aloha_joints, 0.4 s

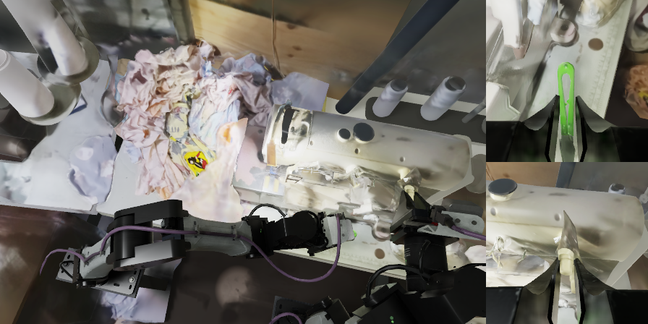R joints -48 35 42 -12 -51 -8, 241 -353 314, 100 5 -5, 6 -100 7, 15. L joints -70 128 78 31 1 2, 206 -292 64, 31 -89 -33, -95 -32 -2, 18. Camera 7 -95 867, 39 9 -91, 21 -98 0
[-1.218, 2.240, 1.355, 0.548, 0.023, 0.029, 0.20, -0.846, 0.606, 0.735, -0.209, -0.894, -0.134, 0.17]

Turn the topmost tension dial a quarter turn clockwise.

[-1.218, 2.243, 1.357, 0.540, 0.023, 0.028, 0.00, -0.846, 0.606, 0.735, -0.209, -0.895, -0.134, 0.00]
